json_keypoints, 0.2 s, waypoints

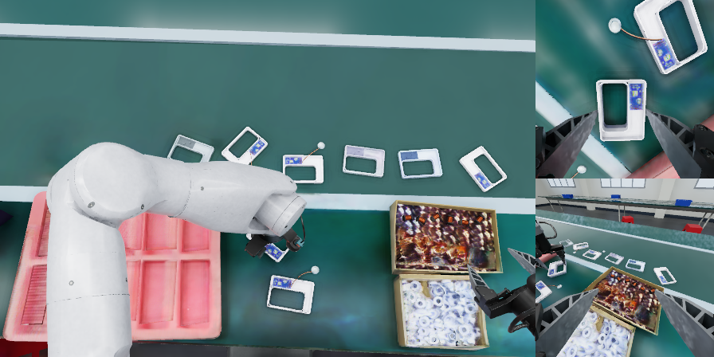R 259 -397 196, 77 31 -55, 38 -92 1, 82. L 331 10 24, -1 0 -100, -79 61 0, 71. Camera 100 6 1084, 32 1 -95, 3 -100 0
{"right": {"points": [166.2, -434.7, 261.9, 239.3, -350.0, 194.9, 278.5, -444.3, 196.4]}, "left": {"points": [331.2, 10.3, 143.9, 294.7, 37.7, 24.0, 366.4, -17.7, 23.8]}}

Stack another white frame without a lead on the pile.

{"left": {"points": [339.0, 18.5, 180.9, 298.5, 49.9, 60.8, 379.6, -13.0, 60.9]}}
